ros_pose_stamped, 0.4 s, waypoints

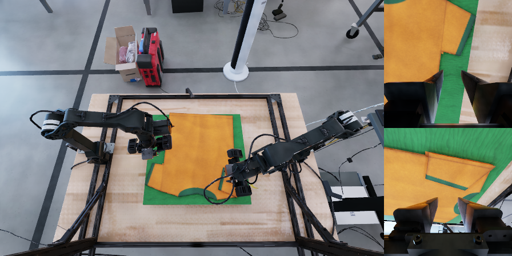R -109 -133 143, -5 48 -88, -99 -13 -2, 36. L -1 181 136, -17 -8 -98, -9 99 -7, 35. Camera -259 9 931, 42 1 -91, 0 -100 -1
right_pose: {position: {x: -0.1093, y: -0.1326, z: 0.1434}, orientation: {x: -0.728, y: 0.638, z: 0.183, w: 0.171}}
right_gripper: {position: 0.0359}
left_pose: {position: {x: -0.0013, y: 0.1807, z: 0.1359}, orientation: {x: 0.042, y: -0.995, z: 0.037, w: 0.086}}
left_gripper: {position: 0.0350}

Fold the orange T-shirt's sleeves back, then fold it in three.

right_pose: {position: {x: -0.1839, y: -0.1203, z: 0.1455}, orientation: {x: -0.743, y: 0.628, z: 0.172, w: 0.154}}
right_gripper: {position: 0.0364}
left_pose: {position: {x: -0.0562, y: 0.1980, z: 0.1224}, orientation: {x: -0.114, y: -0.993, z: -0.011, w: 0.034}}
left_gripper: {position: 0.0363}
